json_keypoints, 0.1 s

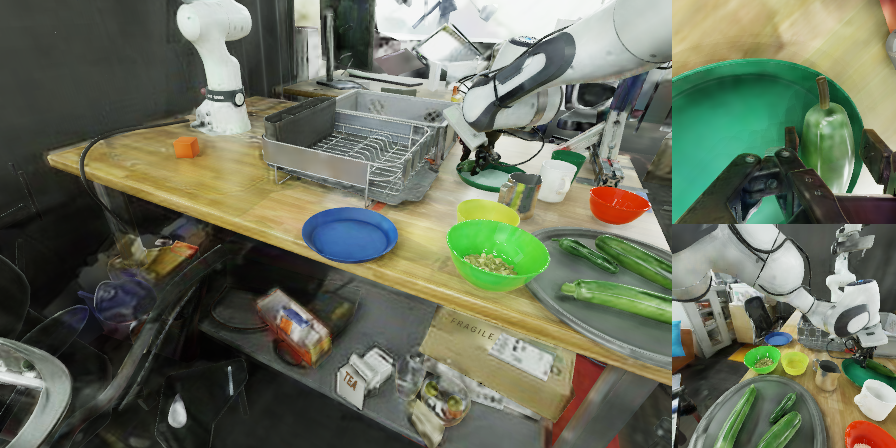R 841 -208 25, 35 -17 -92, 92 -9 37, 50. Camera 193 541 407, 75 -39 -54, -45 -89 2
{"arm": {"points": [798.4, -188.0, 135.3, 808.4, -204.9, 11.8, 873.3, -211.5, 38.0]}}

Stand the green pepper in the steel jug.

{"arm": {"points": [798.5, -188.0, 135.3, 827.1, -206.7, 19.3, 854.9, -209.5, 30.5]}}
